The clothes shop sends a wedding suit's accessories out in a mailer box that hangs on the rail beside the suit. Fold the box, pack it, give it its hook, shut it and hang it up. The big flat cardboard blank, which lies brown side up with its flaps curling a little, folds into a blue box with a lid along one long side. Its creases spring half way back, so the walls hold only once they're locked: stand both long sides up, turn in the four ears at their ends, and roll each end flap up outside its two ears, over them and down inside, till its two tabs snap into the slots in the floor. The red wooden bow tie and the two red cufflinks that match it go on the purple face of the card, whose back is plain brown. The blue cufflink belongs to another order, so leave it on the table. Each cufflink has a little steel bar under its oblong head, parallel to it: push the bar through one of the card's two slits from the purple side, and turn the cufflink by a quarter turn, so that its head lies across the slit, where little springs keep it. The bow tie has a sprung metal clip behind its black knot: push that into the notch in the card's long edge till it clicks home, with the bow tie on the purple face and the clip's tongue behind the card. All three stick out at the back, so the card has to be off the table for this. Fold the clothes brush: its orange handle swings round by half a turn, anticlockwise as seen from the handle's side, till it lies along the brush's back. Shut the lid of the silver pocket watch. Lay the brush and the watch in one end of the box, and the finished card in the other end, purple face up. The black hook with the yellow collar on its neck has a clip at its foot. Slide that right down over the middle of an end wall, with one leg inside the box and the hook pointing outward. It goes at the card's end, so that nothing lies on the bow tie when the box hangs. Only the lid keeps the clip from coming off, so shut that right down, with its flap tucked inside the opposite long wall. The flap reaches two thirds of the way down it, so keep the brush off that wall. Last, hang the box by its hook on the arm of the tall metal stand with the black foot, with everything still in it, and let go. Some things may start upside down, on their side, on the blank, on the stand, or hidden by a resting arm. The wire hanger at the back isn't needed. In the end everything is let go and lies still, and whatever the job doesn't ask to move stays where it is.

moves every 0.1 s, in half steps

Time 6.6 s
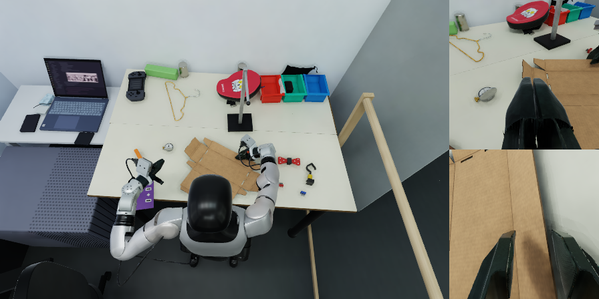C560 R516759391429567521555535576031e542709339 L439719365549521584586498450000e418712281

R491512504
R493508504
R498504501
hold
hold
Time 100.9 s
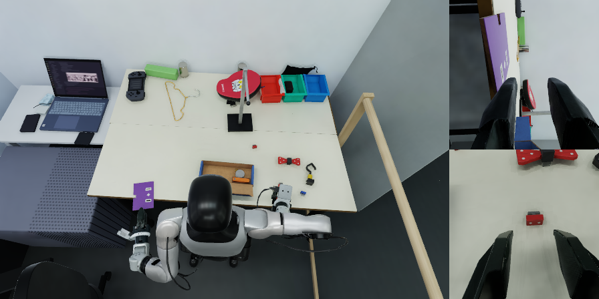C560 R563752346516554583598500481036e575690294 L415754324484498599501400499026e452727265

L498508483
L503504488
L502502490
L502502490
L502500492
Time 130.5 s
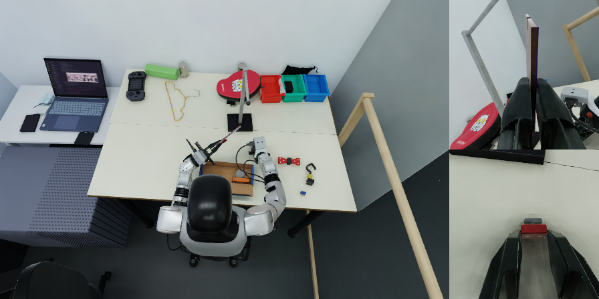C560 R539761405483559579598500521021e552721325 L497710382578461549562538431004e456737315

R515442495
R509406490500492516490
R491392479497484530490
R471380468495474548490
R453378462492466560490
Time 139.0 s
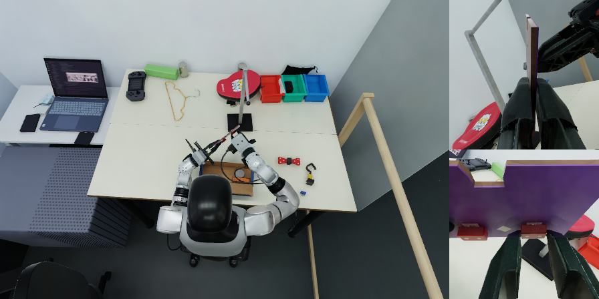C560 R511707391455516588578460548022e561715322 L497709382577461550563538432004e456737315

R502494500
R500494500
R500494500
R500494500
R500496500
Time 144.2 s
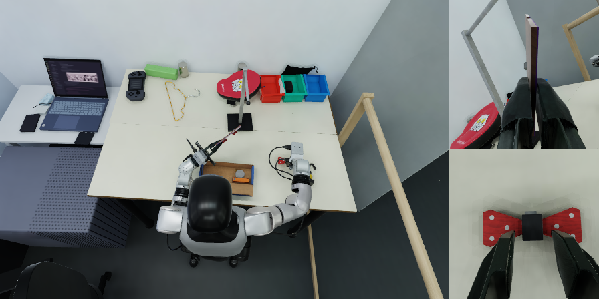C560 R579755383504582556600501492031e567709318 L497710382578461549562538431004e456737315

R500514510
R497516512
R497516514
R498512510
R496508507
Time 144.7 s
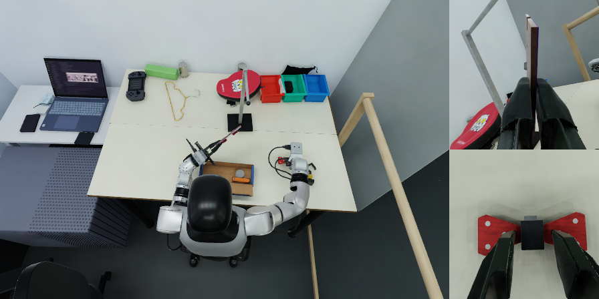C560 R579758385504582556600501492031e566709320 L497710382578461549562538431004e456737315

R497504503
R495502505
R495502505
R495502503
R497500503
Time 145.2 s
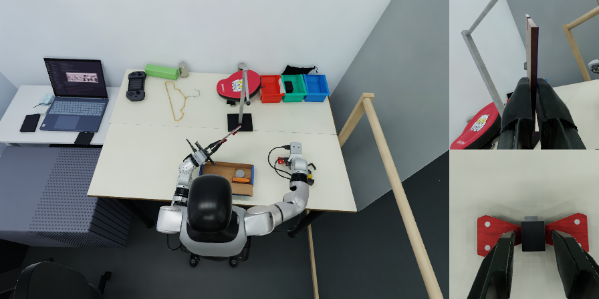C560 R579758385504583556600500492031e565709320 L497710382578461549562538431004e456737315

hold
hold
hold
hold
R500500500500500500479
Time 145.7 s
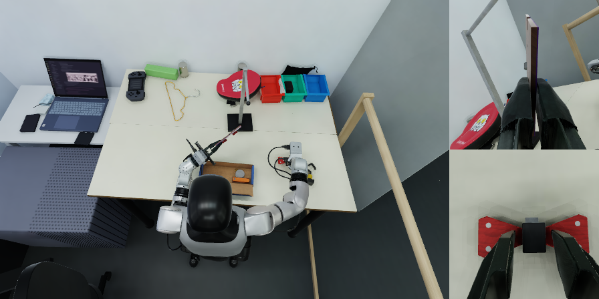C560 R578758386504582556600500493027e565709320 L497710382578461549562538431004e456737315

R500500502500500500479
R500500502500500500488
R500500502500500500491
R492496492500518500491
R481490483500536500491
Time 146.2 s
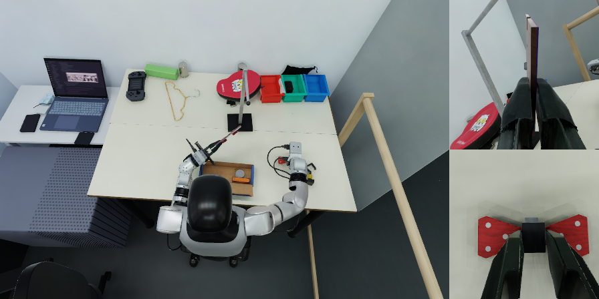C560 R578758385509582556599498487019e564711320 L497710382578461549562538431004e456737315

R466488480501548504490
R469488474499552504490
R475484478501552502490
R479488475502552500490
R479490475502552500490
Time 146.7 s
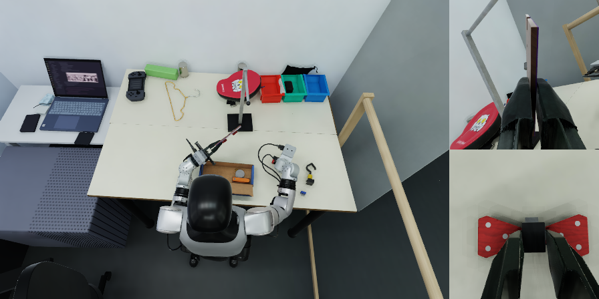C560 R570757380528583549587500451019e555723319 L497710382578461549562538431004e456737315

R477494474502552500490
R485496476502552499490
R479504476500550498490
R490502483500534498490
R498498491501516496490
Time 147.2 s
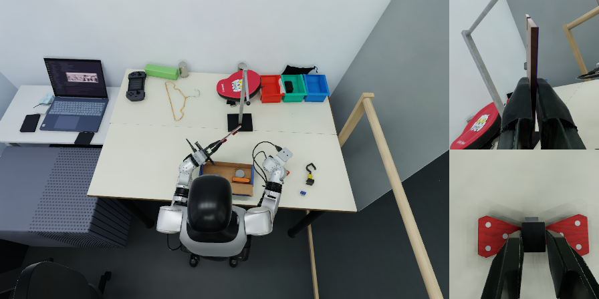C560 R566758376542583537566501424020e544730319 L497710382578461549562538431004e456737315

R501498496
hold
R494500499
R494500501
R494500501
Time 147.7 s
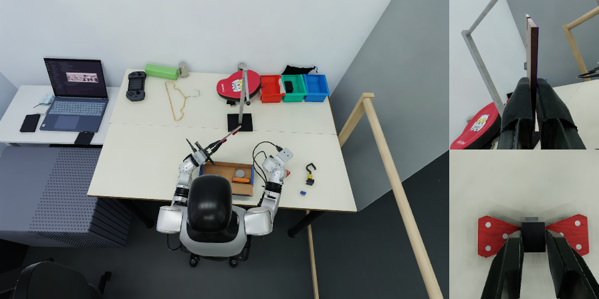C560 R567757376543582537565500424020e544730319 L497710382578461549562538431004e456737315

hold
hold
hold
hold
hold
R500500500500500500528
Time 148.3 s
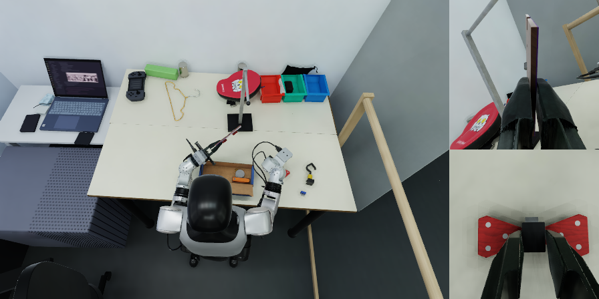C560 R566757376544582537565500424023e544730319 L497710382578461549562538431004e456737315

R500502500500500500528
R500500500500500500519
R500498500
R499494504500476500500
R501488506500452500500
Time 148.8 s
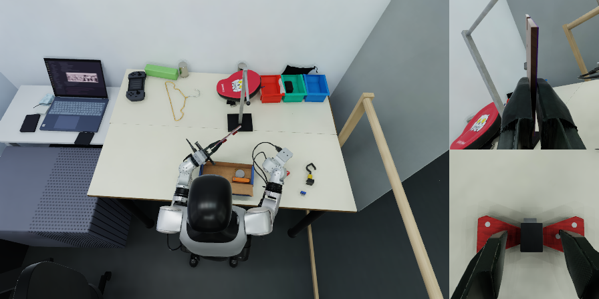C560 R567757376542582540570499429046e546729318 L497710382578461549562538431004e456737315

R496490507500434502500
R488496505499428504500
R489500504499428504500
R487504501497428503500
R494504501498432501500
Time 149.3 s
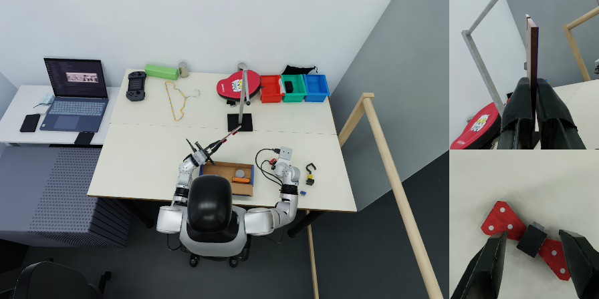C560 R566755377515582555597499475046e560722314 L497710382578461549562538431004e456737315

R499504498498434501500
R498504500500434502500
R500502500500434502500
R500504500500434502500
R507498504502434500500
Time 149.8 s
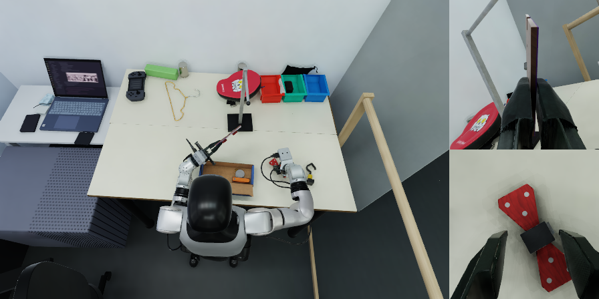C560 R564757377483583553596502527046e569709311 L497710382578461549562538431004e456737315

R507498504504434499500
R510500500502434499500
R514508501503448497500
R518520500503462497500
R512514501502480499500
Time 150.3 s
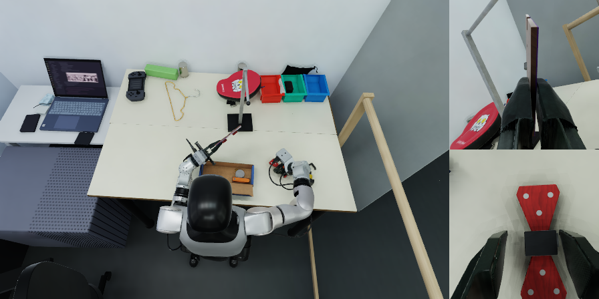C560 R563760376462583542577503564046e569707315 L497710382578461549562538431004e456737315

R518500504504494499500
R515490506
R514488510504504499500
R512488509
R512488509
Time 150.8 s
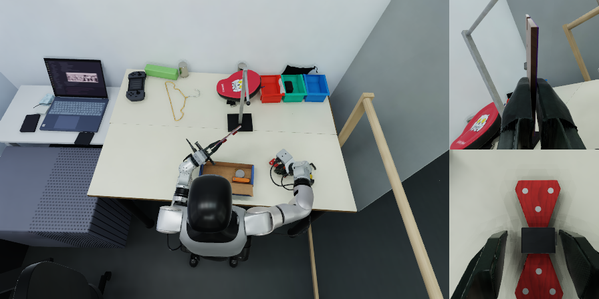C560 R564760376462583541575502566046e568707316 L497710382578461549562538431004e456737315

R509490506
R507492506
R505494503
R504496501
hold
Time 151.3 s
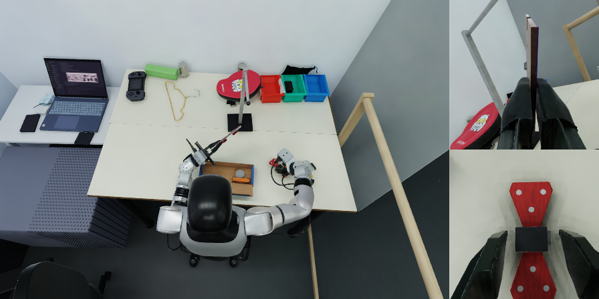C560 R565759377462582543576501565046e569707316 L497710382578461549562538431004e456737315

hold
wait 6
L500496498e498500500
L504488499497502493497e495498503
L509478498495508485497e489496510
L513470499491512477497e484492515
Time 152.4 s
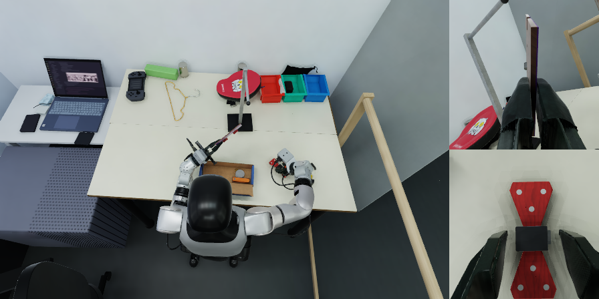C560 R565759377462582543576501565046e569707315 L498707382577457548562534429004e455736316

L516470502486516474497e481490520
L517476506478516472497e478488522
L520486511470518470497e476484523
L518498519461516472497e474482525
L517514525456514477497e474480525
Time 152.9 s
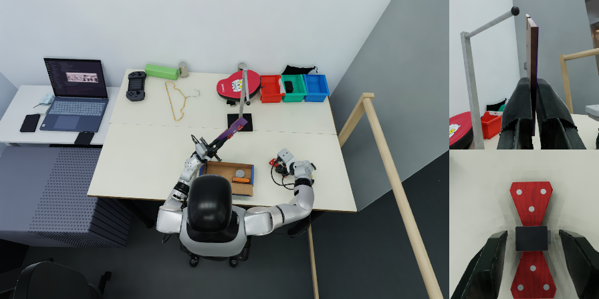C560 R565759377462582543576501565046e569707315 L503702384573451547558507419004e450733321

L516528528453510483497e476480523
L511538531452506487497e479480520
L509546531453504491497e479482518
L503546530460500497497e482484514
L498540524467498498497e487488511
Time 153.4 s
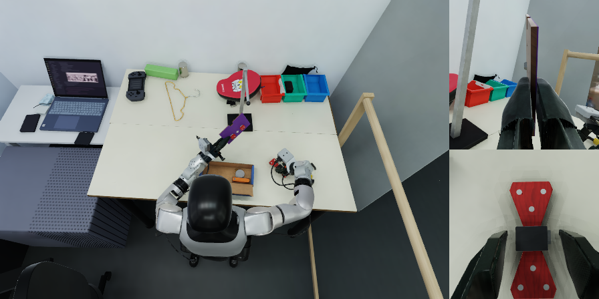C560 R565759377462582543576501565046e569707315 L505711389572463559554476419004e445729325

L496526518480498499497e490492506
L495512511490498500497e495496503
L494502509
L492498506
L492496506
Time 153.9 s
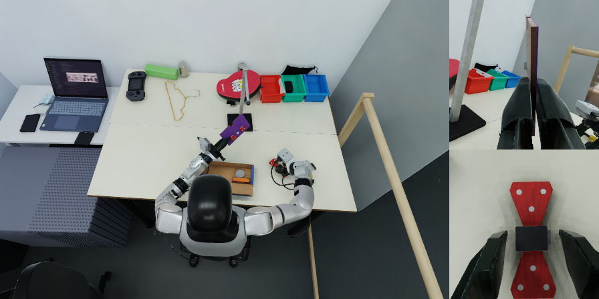C560 R565759377462582543576501565046e569707315 L506714390572467561553470421004e444729326

L492494506
L490494506
L493494504
L495496503
L498496501
hold
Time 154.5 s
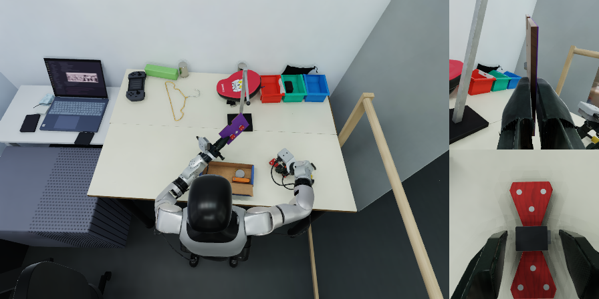C560 R565759377462582543576501565046e569707315 L505713391571467562554470422004e444728326

hold
hold
hold
R500500500500500500468
R500500500500500500468
R500500500500500500480
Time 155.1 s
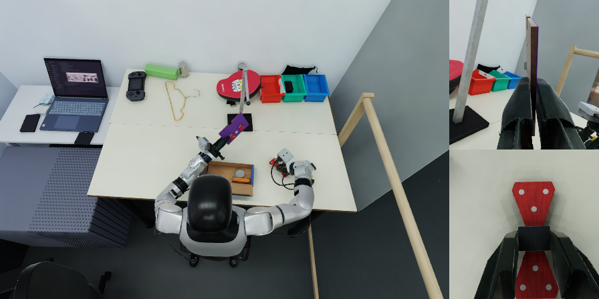C560 R565759377462582543576501565025e569706315 L505713391571467562554470422004e444728326

R500500500500500500489
R500500500500500500489
R500500500500500500489
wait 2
R498460501501502502490
R493422503505504505490
R471392510520516521490
R440390519532526536490
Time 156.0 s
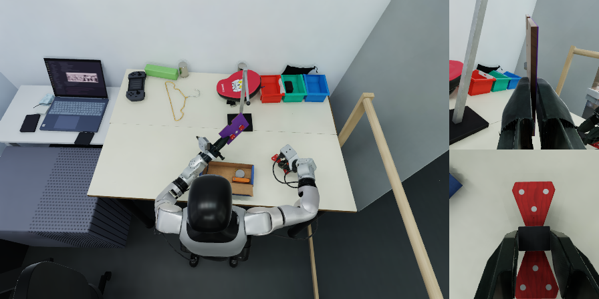C560 R564748377462578549580502560025e572702311 L505713391571467562554470422004e444728326

R424388525544534547490
R421384531548536550490
R423382531549538553490
R422374533551538553490
R419378528544540556490
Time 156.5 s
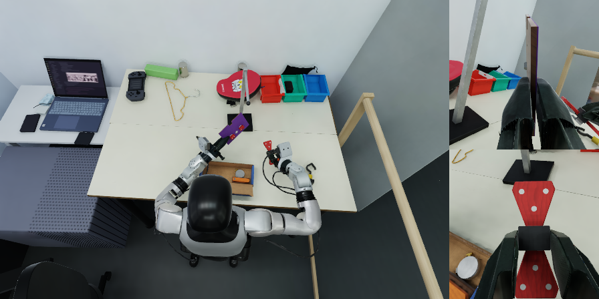C560 R549727382460543581592517536025e572708302 L505713391571467562554470422004e444728326

R420380524538542556490e465578508
R417388519527540560490e453580532
R414396515518538562490
R407408509509534564490
R400418507502532568490
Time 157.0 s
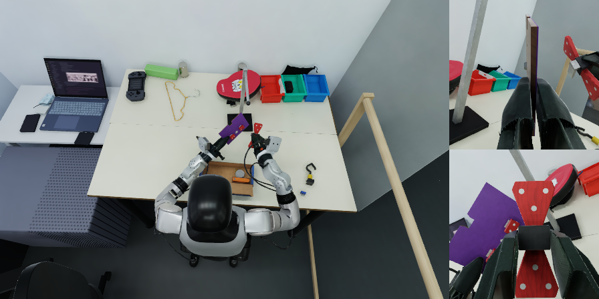C560 R530703387477510597583554514025e559723311 L505713391571467562554470422004e444728326

R398426507496530567490
R396430506494526568490
R403442512493526562490
R404450516492524558490
R428488534494518535490
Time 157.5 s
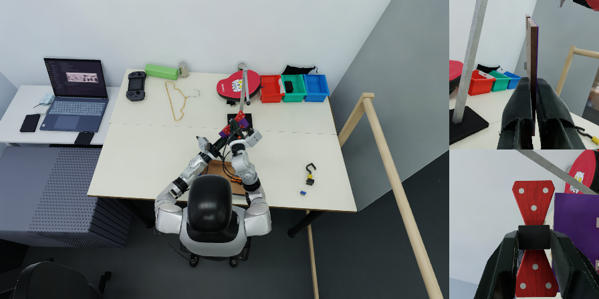C560 R509688391493506600547588498025e532726330 L505713391571467562554470422004e444728326

R444518544496510516490
R467524533
R471508512
R478496497
R479492493504494499490
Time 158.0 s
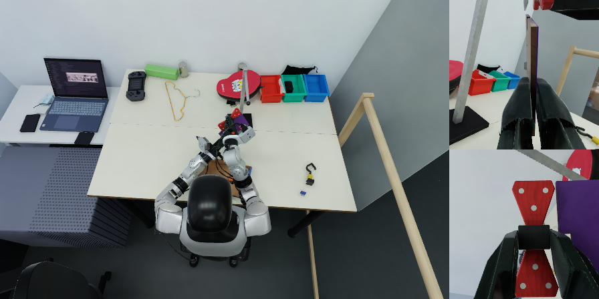C560 R506691397498508600543590493025e526725330 L505713391571467562554470422004e444728326

R479492493504494499490
R479494493504494499490
R483494494
R489496495
R494498499
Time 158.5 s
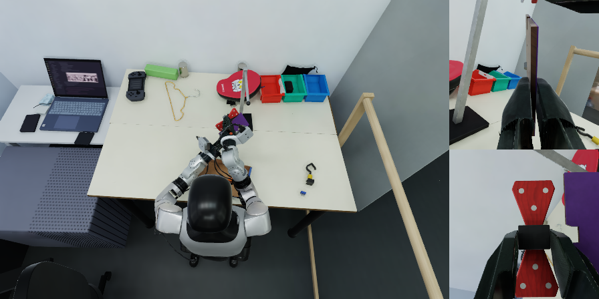C560 R504691396496506600544590496025e526725330 L505713391571467562554470422004e444728326

hold
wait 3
R508510500
R515518499500498502490
R516524500
R515522499
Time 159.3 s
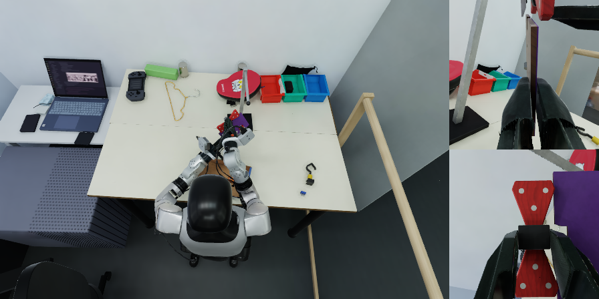C560 R505694396495506600544590496025e527727328 L505713391571467562554470422004e444728326

R515522499
R515522499
R515522499
R515522499
R513522499
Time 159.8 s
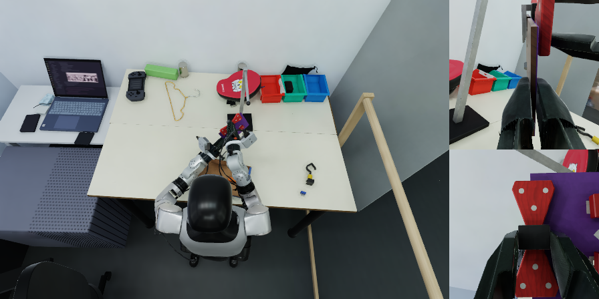C560 R508699396495506600543590497025e529730324 L505713391571467562555470422004e444728326

R511518498
R511516498
R511520498
R511524498 L498496501
R510524500 L498496501
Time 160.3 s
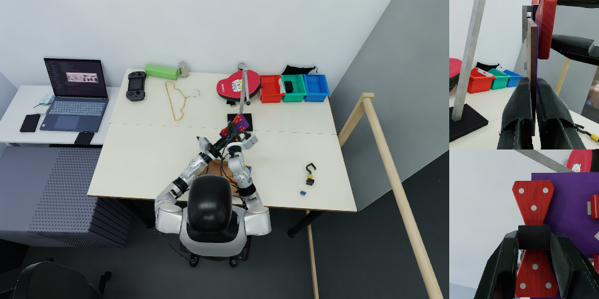C560 R509700395493502600542591501025e530731322 L505714391572468562554470421004e444728326

R510528500494502499490 L496496501
R511532498492502498490 L496496501
R513532499492502498490 L498496501
R512530501490504498490 L498494501
R510526500490504498490 L497494503
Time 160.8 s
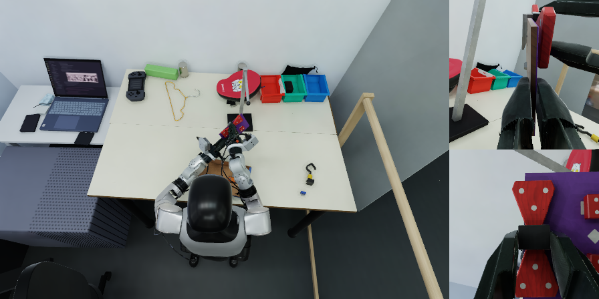C560 R509701395493501600542591502025e531732320 L505714390572468562554470422004e444729325

R508522502492504500490 L498496501
R508520500492504498490
R508520500490504498490
R508520500492502498490
R508520502492502498490
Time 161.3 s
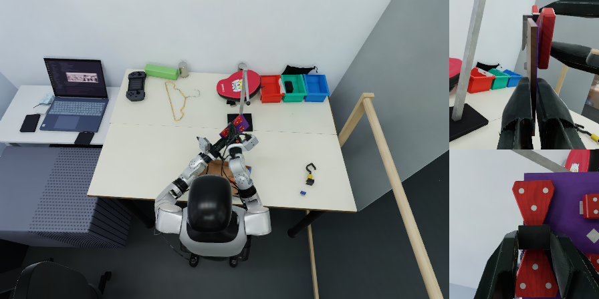C560 R509702395493502600542591501025e531732320 L505714390572468562554470422004e444729325

R506518501492502498490 L498496501
R506518501492502498490 L498496501
R506518501492502498490
R508522500490502498490
R510524500490504500490
R510526500488504499490
R512530501488506499490
R512532501486506499490
R514534501486506499490
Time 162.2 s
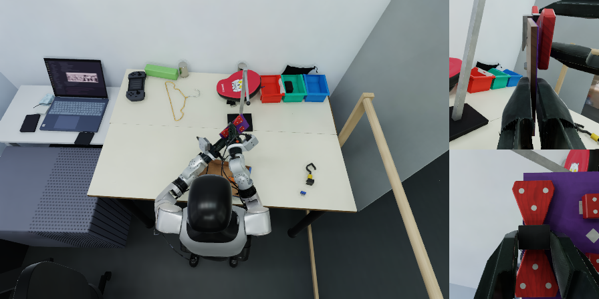C560 R509702395494502600542591501026e531732320 L505714390572468562554470421004e444728325

R514538501486506499490
R514540501484506498490
R514538503484506498490
R514536503484506498490 L500496500
R514536501484506498490 L500496500
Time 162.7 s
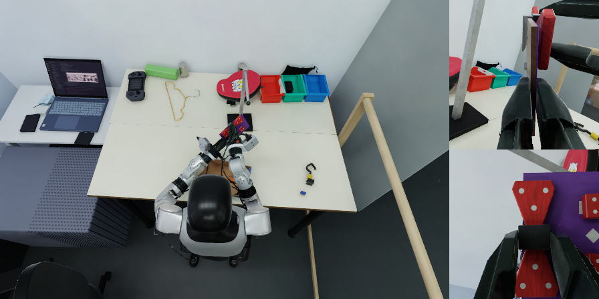C560 R509702395494502600541591500026e531732320 L505715390572469562554470421004e444728325

R514534501486506497490 L500496500
R514534501486506497490
R514536501486506497490
R512536501486504497490
R514536501486504497490
R514536501484506496490
R514538501484506496490
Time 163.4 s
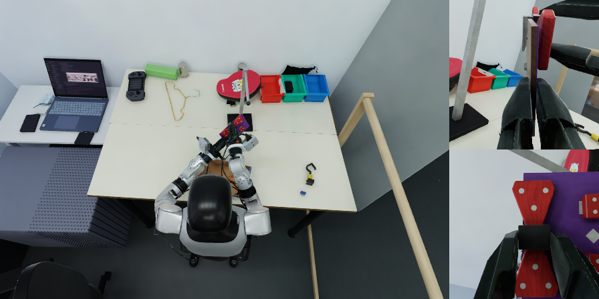C560 R509702395494502600541591501026e531732320 L505714391572468562554470422004e444728326

R514538501484506498490
R514534501482506498490
R512532503480508497490
R512532503478508497490
R510528502480508497490 L502506499
R510526502481506495490 L505512497
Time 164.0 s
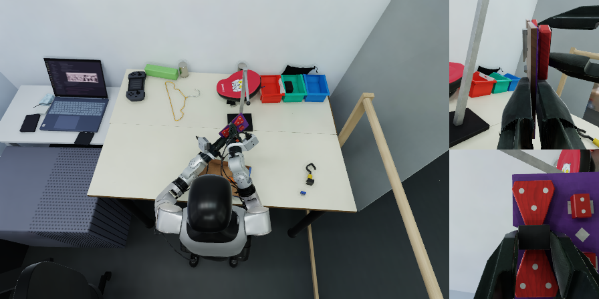C560 R510703396497508600541591494026e530732321 L504713391570466562555470422004e444728326

R512526501482508496490 L505510497
R512528501484506496490 L504510499
R514530501488504497490 L504508499
R512528501490504498490 L502506499
R510526500490504498490 L502504499
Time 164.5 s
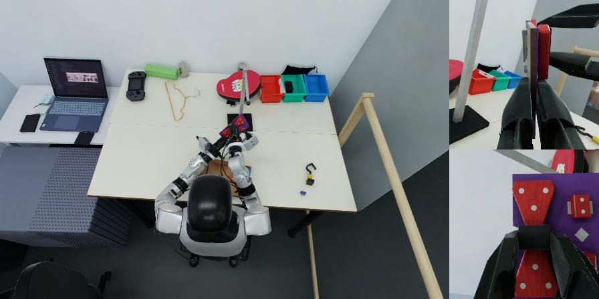C560 R510704396498510599541591491026e530731322 L505714391571467562555470422004e444728326

R510524500490504498490
R510524500490504498490
R508524500490504498490
R508524500490504498490
R508524500488502497490
R508524500488502497490
R508526500490502498490
R510524500494502499490
R510524500
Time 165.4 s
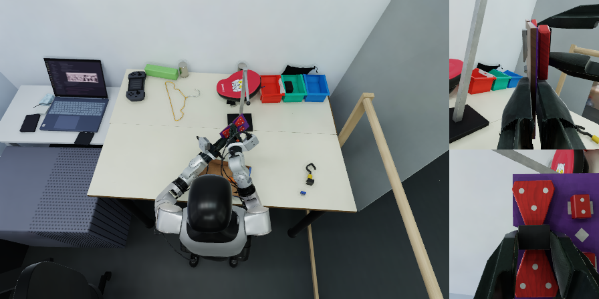C560 R511704396498510599541591492026e530732321 L505714391571468562555470422004e444728326

R510524500494502499490
R508526500494502499490
R508526500492502498490
R508524500490502498490
R508524500490502498490
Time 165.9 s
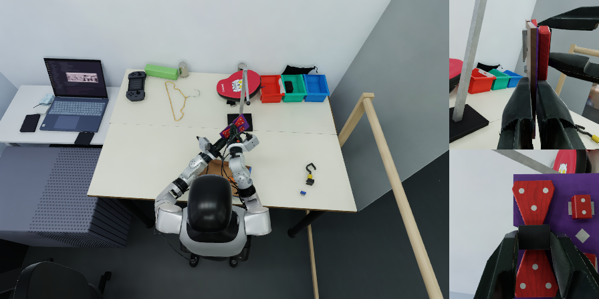C560 R511704396497508600540591494026e530732321 L505714391571468562555470422004e444728326

R508524500490502498490
R508524500490502498490
R508524500490502498490
R508524500490504498490
R506514501492502498490
R501506502494500499490
R498498501498498501490
R498492501500498502490
R498492501 L502506499
R498492501502500500490 L502506499
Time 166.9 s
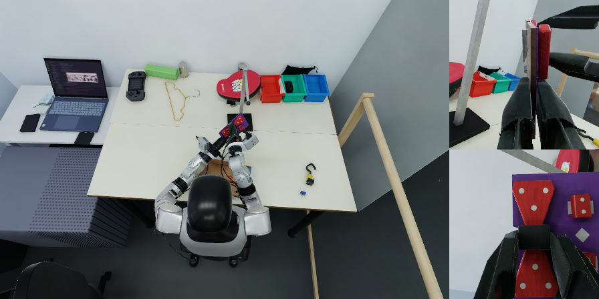C560 R510702396496508600540591494026e530731322 L504713391570466562555470422004e444728326

R500494502 L504508499
R500492502504498501490 L504510499
R500494502 L504510499
R500494502 L504510499
R500496502 L504510499
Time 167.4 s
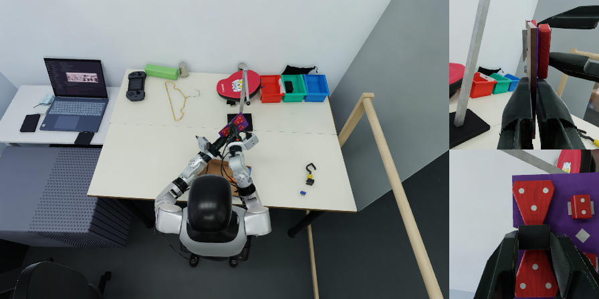C560 R510702396496508600540591495026e530731322 L504712391570466562555470422004e444728326

R498496500 L504510499
R498494500 L502508499
R498494500 L502508499
R498494500 L502506499
R498494500 L502506499
R498494500 L502506499
R498494500 L502504499
R498496500 L502504499
R498494500 L502504499
R498496500
R500498500 L500502498500500502514
R502502499 L500502500500500500511
R502504499 L473514477500500500507
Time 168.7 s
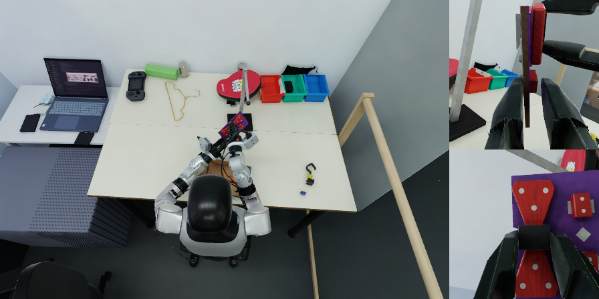C560 R509701396494505600540592498026e530731322 L505714390573468561553470421014e442728324

R504510499 L434522460
R504510501494502499490 L400524452499498512500
R504510501494502499490 L387514457497500522500
R510520494492488482490 L374512470491504539500
R514528485492472463490 L363514480487506548500
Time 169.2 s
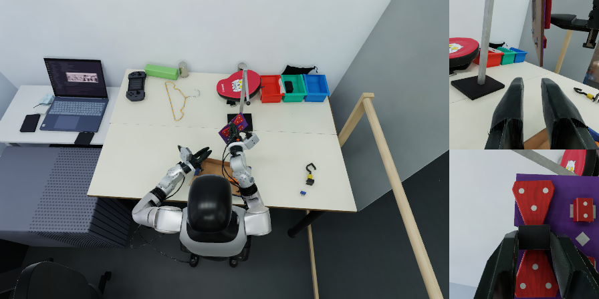C560 R510702396490507599546589498026e534731322 L483723380579488560557478421014e425721313

R513532478491458453490 L360516485484508552500
R506530475491454453490 L357516487484506552500
R512530476491454453490 L350518493485502554500
R512530476493456453490 L345520494485502556500
R517530479493456453490 L341520493486502558500
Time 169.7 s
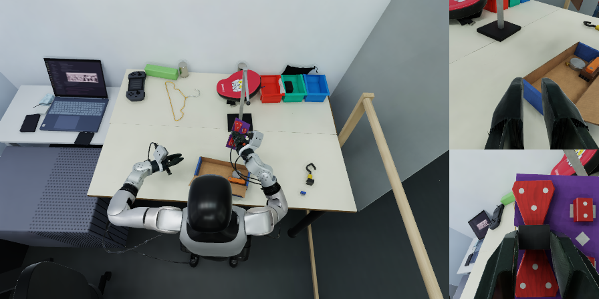C560 R512709390462521590575564517026e554724320 L453730374581531550555490417014e413702307

R521528480493458453490 L339522493488502561500
R523526481493458453490e542450504 L389512500493498539500
R523524481493460453490e531454509 L439504504497496520500
R527526482493460453490 L474494506503494507500
R533528483494462449490 L481490510505494503500
